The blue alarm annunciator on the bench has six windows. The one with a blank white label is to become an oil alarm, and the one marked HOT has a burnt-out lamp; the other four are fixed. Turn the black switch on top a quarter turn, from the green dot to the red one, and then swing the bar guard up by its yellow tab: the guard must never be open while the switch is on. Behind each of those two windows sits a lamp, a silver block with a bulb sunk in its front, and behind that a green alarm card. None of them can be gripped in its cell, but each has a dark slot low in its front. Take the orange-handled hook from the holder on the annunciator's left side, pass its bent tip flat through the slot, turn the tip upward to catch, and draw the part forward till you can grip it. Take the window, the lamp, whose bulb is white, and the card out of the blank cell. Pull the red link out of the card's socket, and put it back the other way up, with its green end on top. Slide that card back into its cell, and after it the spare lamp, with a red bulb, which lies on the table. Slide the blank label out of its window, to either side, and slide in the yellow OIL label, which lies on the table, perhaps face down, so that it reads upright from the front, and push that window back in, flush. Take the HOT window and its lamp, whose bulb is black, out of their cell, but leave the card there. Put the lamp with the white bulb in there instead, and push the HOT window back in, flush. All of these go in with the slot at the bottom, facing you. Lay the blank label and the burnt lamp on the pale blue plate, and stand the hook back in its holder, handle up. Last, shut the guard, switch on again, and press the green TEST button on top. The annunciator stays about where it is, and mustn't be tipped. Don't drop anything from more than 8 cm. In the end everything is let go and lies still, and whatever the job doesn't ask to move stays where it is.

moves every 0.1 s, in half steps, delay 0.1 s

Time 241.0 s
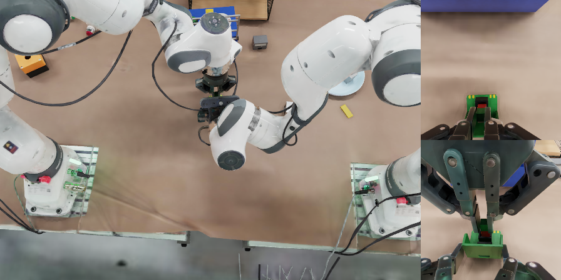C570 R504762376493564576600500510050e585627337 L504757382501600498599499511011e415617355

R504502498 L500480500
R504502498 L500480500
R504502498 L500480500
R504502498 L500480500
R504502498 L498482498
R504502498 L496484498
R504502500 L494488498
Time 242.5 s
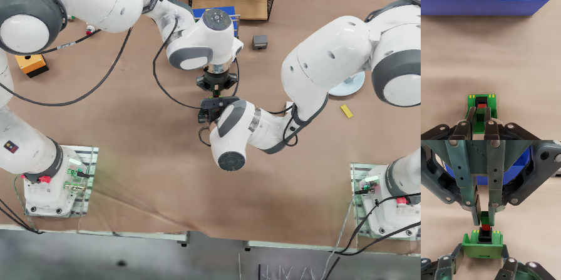C570 R504762376493564576599499510050e585627337 L504755382500600497599500511011e415616355

hold
hold
L504500502
L504502502
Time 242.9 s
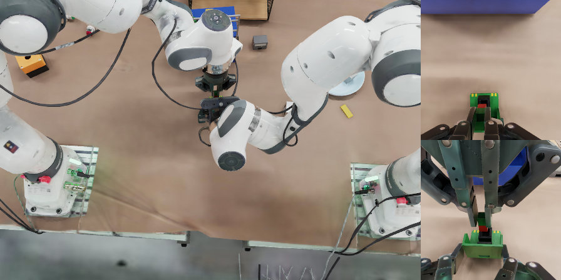C570 R504762376493564576599499510050e585627337 L503755382500600497599500511011e414616354

L504502502
L504502502
L504502502
L504502502
L502502502
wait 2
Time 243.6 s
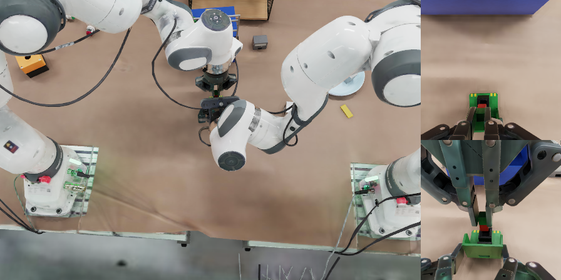C570 R504762376493564576599499510050e585627337 L503754382500600497599500511011e414615354

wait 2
L502506500
L502506500
L502510498
L502514498
L502516500
L502516500500498502490
L504514502
L506512502
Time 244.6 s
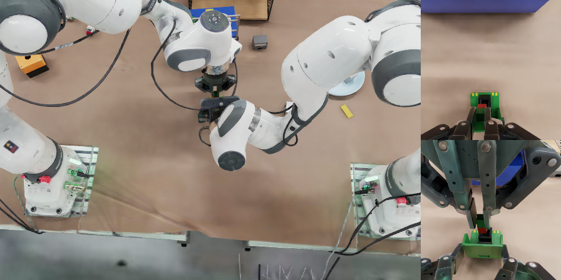C570 R504762376493564576600500510050e585627337 L503755382501600497599500511011e414616354

L506512502
L506512502
L506512502
L506512502
L508508502
L510504503
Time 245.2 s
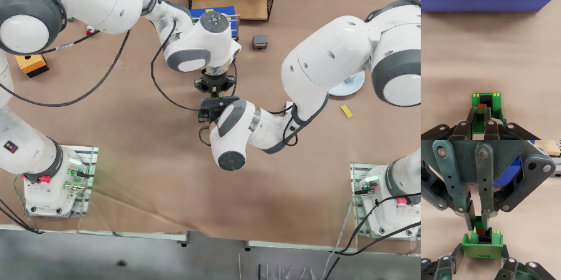C570 R504762376493564576600500510050e585627337 L502756382500600497599501511011e415616355

L510500505
L508498506
L504498504
hold
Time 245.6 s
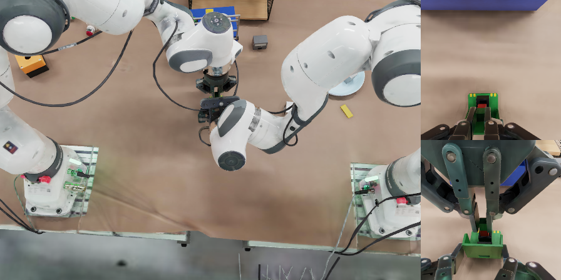C570 R504762376493564576600500510050e585627337 L504757382500600497599500511011e416617355

L496500502
L496500502
L496500502
hold
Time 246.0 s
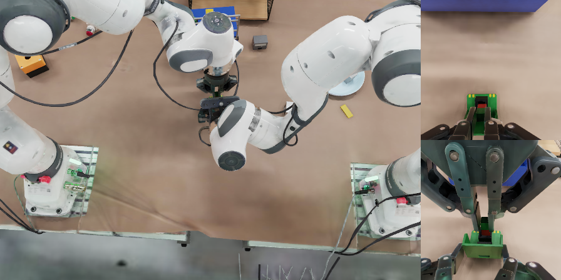C570 R504762376493564576600500510050e585627337 L504757382500600497599500512011e416617355

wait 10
L500502500
hold
L500506500
L500508500
L500510500
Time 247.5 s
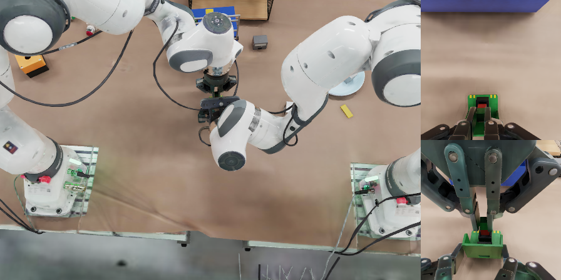C570 R504762376493564576600500510050e585627337 L504757382500600497599501511011e416617355

L500512500500498502490
L502510500
L502508500
L502508498
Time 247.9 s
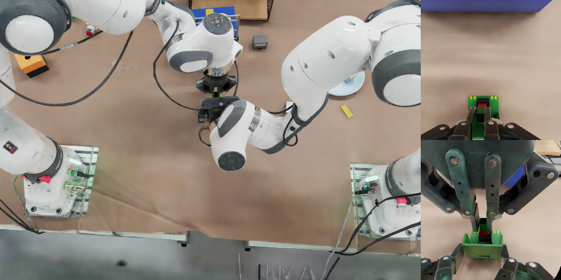C570 R504762376493564576599500510050e585627337 L503758382499600498599501512011e416617356

L502506498
L500504500
L500502500
hold
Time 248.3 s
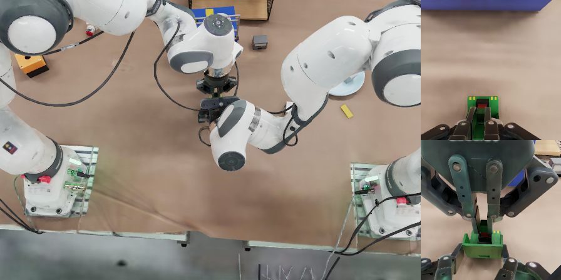C570 R504762376492564576599500510050e585627337 L504759382499600497599502512011e417618356

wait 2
L500500500
L500502500
L500508500
L500512498
L500514498
L500516498
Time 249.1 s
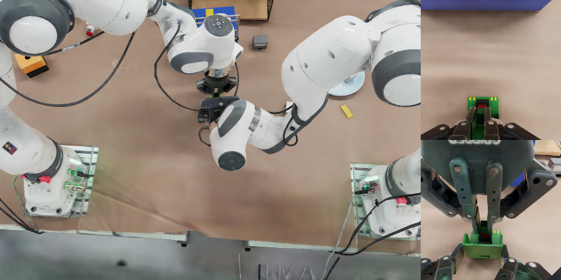C570 R504762376493564576600500510050e585627337 L504759382498600498599502512011e417618356

L500516500
L502514500
L500512500
L500510500
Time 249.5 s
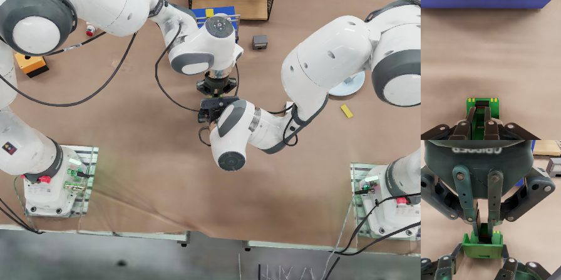C570 R504762376493564576599500510050e585627337 L504760382498600498599502512011e418619356

L500508500
L500508500
L500508500
L500508500
L500508498
L498508498
L498506498
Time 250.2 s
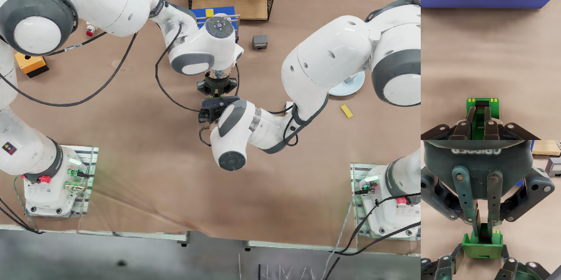C570 R504762376493564576600500510050e585627337 L504761382498600498599502512011e418619356

L496506498
L498506498
L496506498
L498506498
L498506498
L498506498500500500519
L498506498500500500519
L498506498498500500519
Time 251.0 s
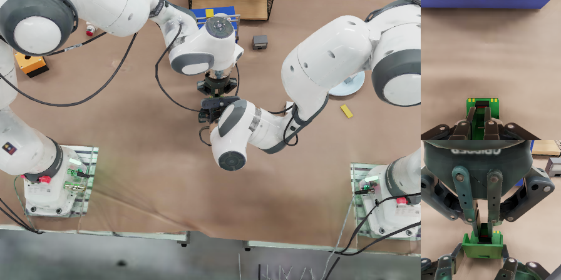C570 R504762376493564576600500510050e585627337 L504761382498600498599502512015e418619357

L500502498498500498509
L504494498
L506490500
L504488498
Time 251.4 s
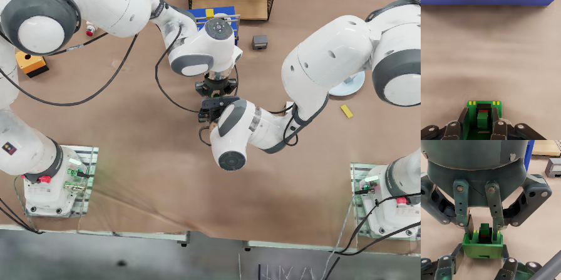C570 R504762376493564576600500510050e585626337 L503763382498600497599502513029e419620357

L502488498
L500490498
L500490498
L498490498
L498486500
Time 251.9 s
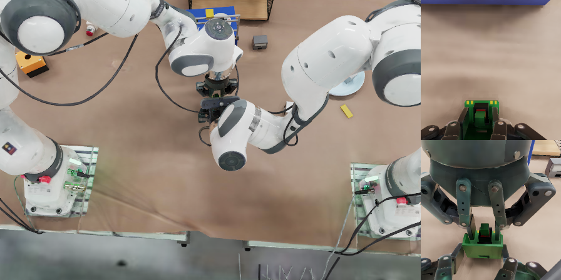C570 R504762376493564576600500510050e585626337 L504763382499600497599501512029e419620357

L496484500
L494468500
L492454498
L483426489
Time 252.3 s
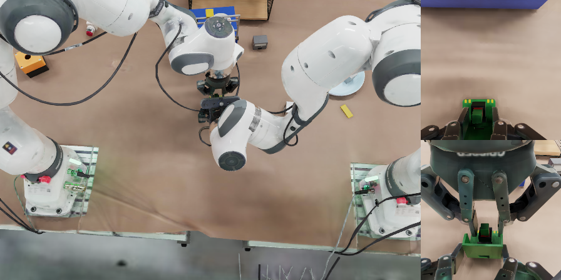C570 R504762376493564576600500510050e585626337 L505760382500600498599500513029e417619356

L473404480
L446382465500502504500
L421370455
L381370457502504504500
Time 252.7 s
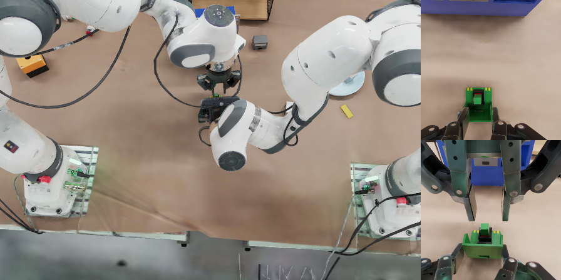C570 R504762376493564576600500510050e585626337 L505747380501600497599499513029e412613351

L352374467502504504500
R500494500 L325390494504502504500
R500488500 L311406517504502504500
R507470516 L308432543504502504500
